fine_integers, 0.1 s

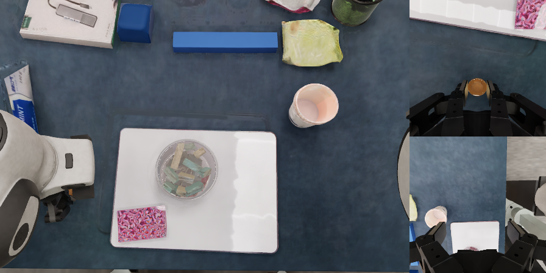R 328 -251 306, -2 -1 -100, -100 -1 2, 85. L 307 237 22, 0 1 -100, -98 -18 0, 27. Camera 192 -13 781, 28 2 -96, 6 -100 0
32760,-25066,30556,22237,-21923,-76,8498,30734,23740,2213,-24034,20109,65,2733

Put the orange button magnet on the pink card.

32760,-25066,30556,22237,-21923,-76,8500,30684,23761,2384,-24018,20092,19,3
